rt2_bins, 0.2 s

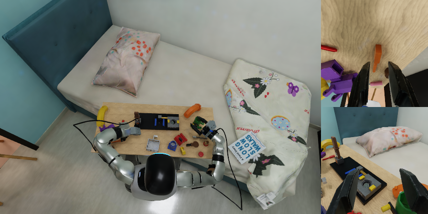R 333 -214 289, 67 74 0, 74 -67 0, 60. L 247 231 139, -6 22 -97, -96 -27 0, 27. Camera -105 -14 1226, 48 1 -87, 6 -100 2

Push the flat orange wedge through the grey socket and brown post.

0 128 128 128 128 128 128 61 127 130 117 128 129 123 173
